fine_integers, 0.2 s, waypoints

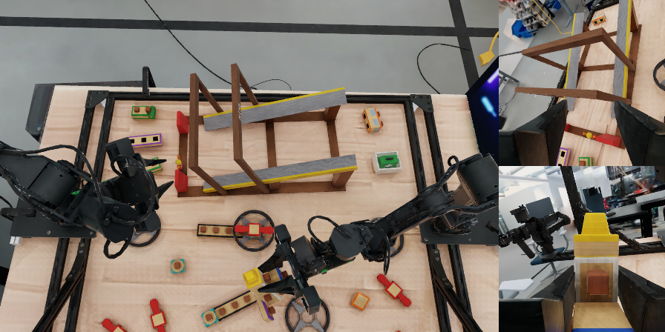R -177 -2 194, -36 93 0, 90 35 -26, 31. L 19 196 272, 57 -63 -52, -81 -32 -50, 41. Camera -289 24 1029, 40 0 -92, 2 -100 1
-17701,-151,19441,-10836,-12035,-7335,3110,1941,19612,27209,19769,-17637,14804,4120

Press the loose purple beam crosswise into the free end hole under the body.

-17599,-162,19362,-11048,-12308,-7122,1286,4326,20852,27280,20618,-18606,13805,4184
